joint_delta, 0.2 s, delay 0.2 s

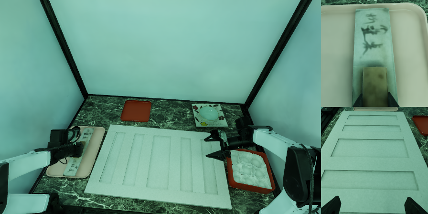R joints 6 98 61 -45 -61 -81, 298 -228 142, 0 88 -48, 100 -1 0, 80. L joints 5 74 25 -3 1 4, 299 423 43, 60 3 -80, 3 -100 -2, 29. Camera -111 -31 817, 69 5 -72, 8 -100 1

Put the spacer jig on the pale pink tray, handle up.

R499499496514494507499 L505527468587519510489
